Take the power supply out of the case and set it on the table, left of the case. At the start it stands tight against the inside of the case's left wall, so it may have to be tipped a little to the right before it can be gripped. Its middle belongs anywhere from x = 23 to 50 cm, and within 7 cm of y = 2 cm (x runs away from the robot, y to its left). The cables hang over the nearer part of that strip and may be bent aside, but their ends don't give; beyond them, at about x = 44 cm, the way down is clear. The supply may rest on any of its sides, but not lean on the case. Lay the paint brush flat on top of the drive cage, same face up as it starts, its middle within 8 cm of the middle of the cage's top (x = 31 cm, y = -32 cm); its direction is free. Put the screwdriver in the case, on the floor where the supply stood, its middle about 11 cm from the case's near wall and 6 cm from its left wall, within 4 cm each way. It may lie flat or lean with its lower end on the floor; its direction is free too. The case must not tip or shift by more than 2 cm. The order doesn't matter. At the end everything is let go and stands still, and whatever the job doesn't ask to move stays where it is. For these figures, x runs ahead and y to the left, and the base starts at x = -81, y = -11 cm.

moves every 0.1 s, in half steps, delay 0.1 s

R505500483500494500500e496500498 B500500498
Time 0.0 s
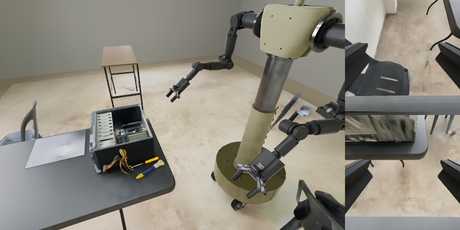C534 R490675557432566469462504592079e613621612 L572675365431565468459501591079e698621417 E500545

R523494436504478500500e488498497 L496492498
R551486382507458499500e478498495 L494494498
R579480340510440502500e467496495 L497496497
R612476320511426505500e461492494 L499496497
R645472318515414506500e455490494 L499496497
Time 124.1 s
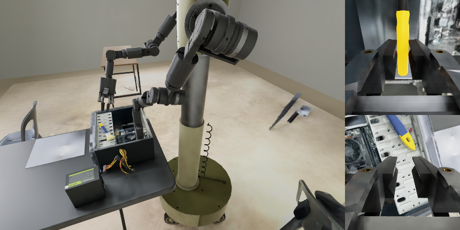C534 R391658492483591463402480496019e468579557 L451711457500600500465500594014e486585410 E500545

L500508500
L500508502
L502510500
L500508500
L500508500
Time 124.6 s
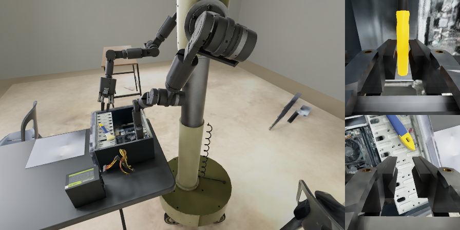C534 R391658492483591463402480496019e468580557 L451713457500600500465500594014e486587410 E500545

L500508498
L498506500
L500508500
L500508500
L500504502
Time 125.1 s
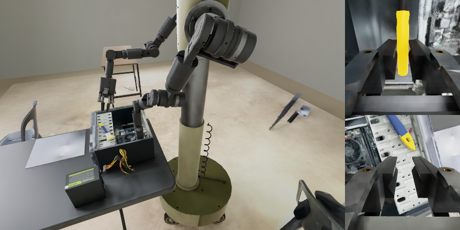C534 R391657492483591463402480496019e468582558 L451714457500600500465501594014e486588410 E500545

L502504500
hold
hold
L500502500500500500514
hold
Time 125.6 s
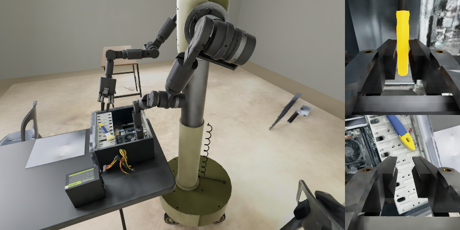C534 R391657492483591463402480496019e468583558 L451714457500600500465500594015e486589410 E500545

L500500500500502500496
L500500500500500500491
L500502500500500500492
hold
hold
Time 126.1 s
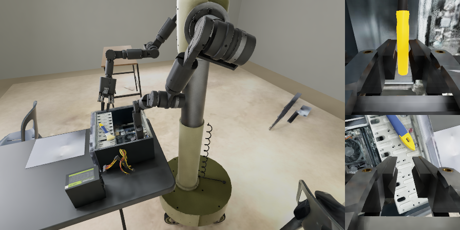C534 R391657492483591463402480496019e468583558 L451714457500600500465500594015e486589410 E500545

hold
L500500500500500500513
L500502500500500500513
L500502500500500500510
hold
hold
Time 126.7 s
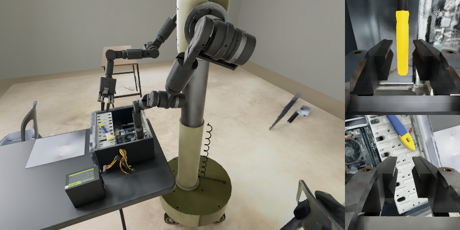C534 R391657492483591463402480496019e468583558 L451714457500600500465500594026e486589410 E500545

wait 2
L500488500
L500476500
L498482500
L500484496e521520489
L500476498e527524489
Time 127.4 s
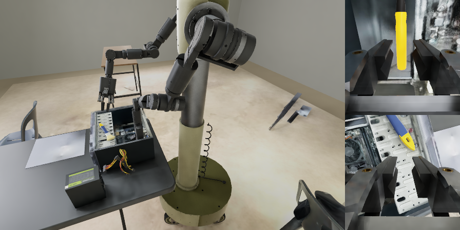C534 R391657492483591463402480496019e468583558 L450710457500600500466500594026e487591406 E500545

L504474498
L502474500
L500476496
L500474498e522516499
L500482498e526514505
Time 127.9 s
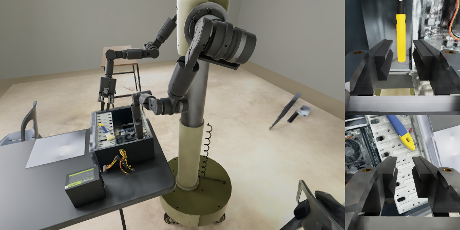C534 R391657492483591463402480496019e468583558 L450702457500600499466501594026e491595404 E500545

L502484498
L502476500
L500474500
L502476500
L500474498
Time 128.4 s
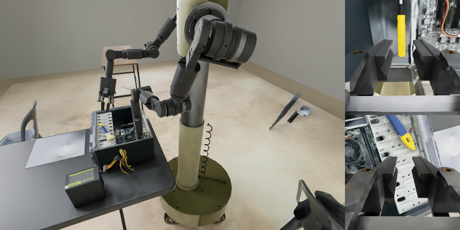C534 R391657492483591463402480496019e468583558 L450695458500600500466500594026e494597404 E500545

L500474498
L500482500e510506502
L500482500e510506504
L502476500
L500474500
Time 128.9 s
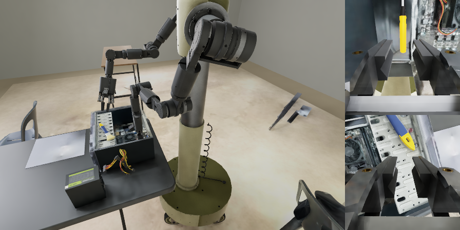C534 R391657492483591463402480496019e468583558 L451689457500600500465500594026e494597403 E500545

L500474500
L502474500
L500474500
L500482498
L500482500
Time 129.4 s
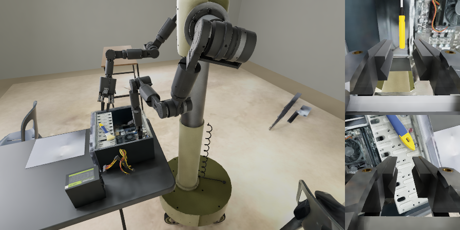C534 R391657492483591463402480496019e468583558 L451682458500600500466500594026e494597403 E500545

L500476500
L500474500
L500474500
L500474500
L500474500
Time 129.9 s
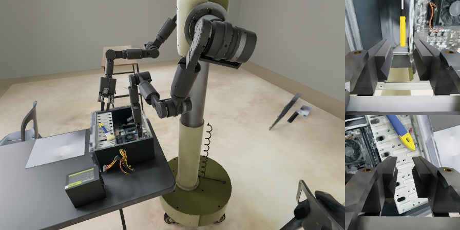C534 R391657492483591463402480496019e468583558 L451676457500600499465501594026e494597403 E500545

L500480500
L500480500
L500476500
L500474500
L500474500e486494493
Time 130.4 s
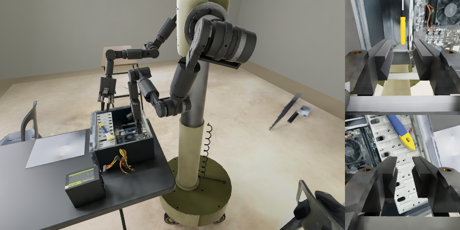C534 R391657492483591463402480496019e468583558 L451669457500600499465501594026e493596403 E500545

L500474500e484494493
L498472498
L500482498
L500494500
hold
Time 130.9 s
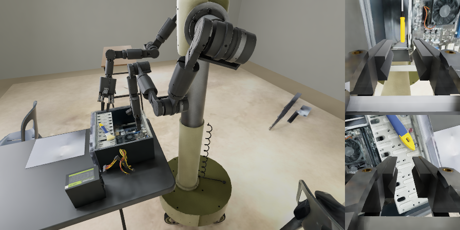C534 R391657492483591463402480496019e468583558 L451663457500600500466500594026e491595403 E500545

hold
hold
hold
hold
hold
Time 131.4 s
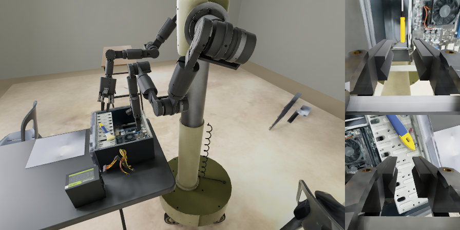C534 R391657492483591463402480496019e468583558 L451663457500600500465500594026e491595403 E500545

hold
hold
hold
hold
hold
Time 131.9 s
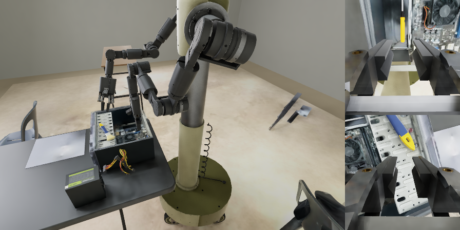C534 R391657492483591463402480496019e468583558 L451663457500600500465500594026e490595403 E500545

hold
hold
hold
hold
hold
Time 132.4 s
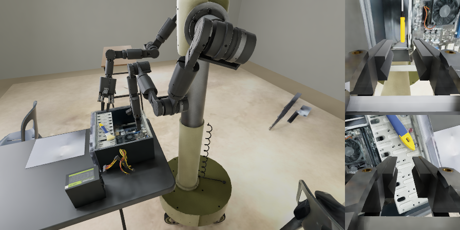C534 R391657492483591463402480496019e468583558 L451663457500600500465500594026e490595403 E500545

done
